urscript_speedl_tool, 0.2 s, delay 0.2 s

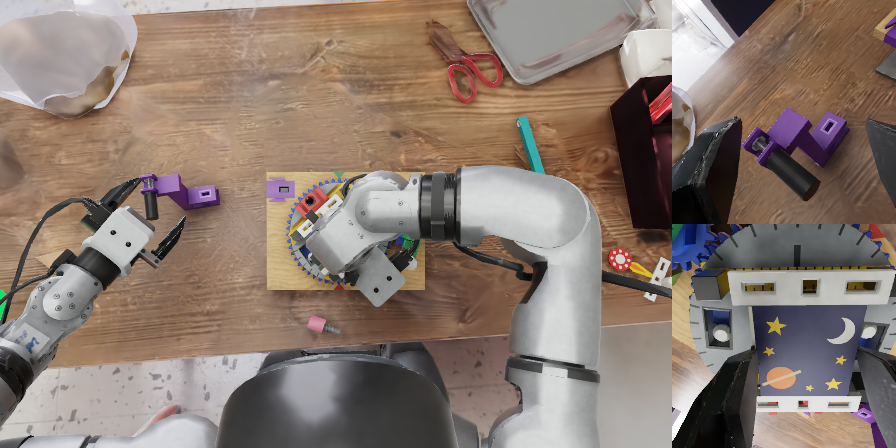R 4 614 137, -1 97 24, -74 15 -66, 53. L -236 599 178, 40 41 82, 71 41 -56, 69. Camera 737, 0 97 24, 100 0 0

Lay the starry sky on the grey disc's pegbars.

speedl(in_tool([0.002, 0.001, -0.001, 0.00, 0.00, 0.00]), a=5) # right
rq_move(215) # right
speedl(in_tool([-0.008, -0.007, 0.003, 0.01, -0.04, -0.05]), a=5) # left
rq_move(31) # left
